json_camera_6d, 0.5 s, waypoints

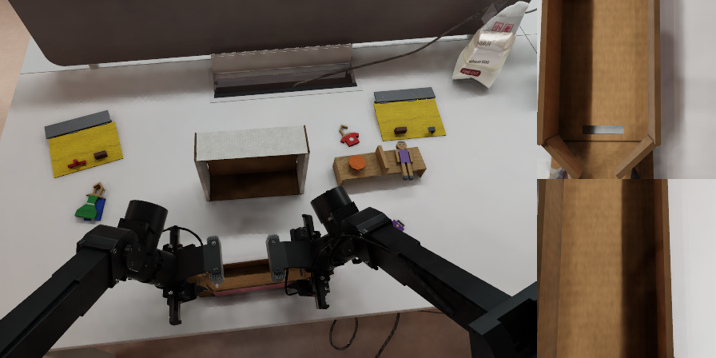R 42 179 755, -55 46 70, -9 -87 49, 53. L -126 191 732, 49 38 78, 12 86 -50, 28. Camera 756, 0 -50 -87
{"right": {"position": [0.042, 0.179, 0.755], "rotation": [-0.829, -0.207, -0.520, -0.093, -0.866, 0.492], "gripper": 0.053}, "left": {"position": [-0.126, 0.191, 0.732], "rotation": [0.863, -0.340, -0.375, 0.123, 0.860, -0.496], "gripper": 0.028}}

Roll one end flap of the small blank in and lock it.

{"right": {"position": [0.038, 0.184, 0.753], "rotation": [-0.823, -0.198, -0.533, -0.114, -0.861, 0.496], "gripper": 0.012}, "left": {"position": [-0.161, 0.185, 0.712], "rotation": [0.783, -0.390, -0.484, 0.118, 0.857, -0.501], "gripper": 0.000}}
